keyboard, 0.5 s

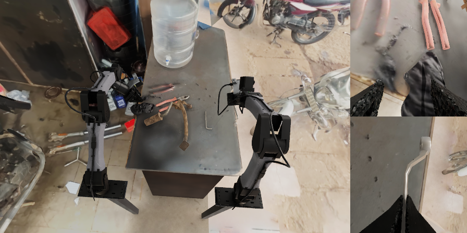R 334 830 637, -1 79 61, 99 -6 9, 6. L -182 879 673, 70 71 0, 33 -32 -89, 61. Camera 922, 2 85 53, 100 -2 0

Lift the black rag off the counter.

R> a7 f5 w73 x6 L> f20 x1
